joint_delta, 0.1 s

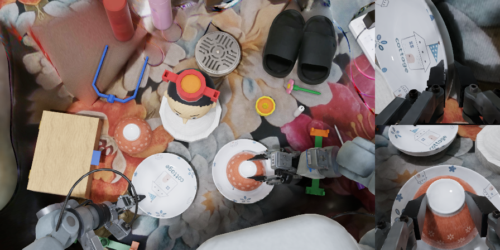R joints -74 37 -10 88 12 11 -34, 243 -141 100, 19 74 -64, 97 -26 -1, 46. L joints 64 -41 21 -76 87 -29 -12, 244 166 16, 16 -66 -73, -18 71 -68, 10. Camera 118 64 1436, 21 -5 -98, -24 -97 0

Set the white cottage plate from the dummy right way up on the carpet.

R500500500500500500500455 L507519496476488500506514
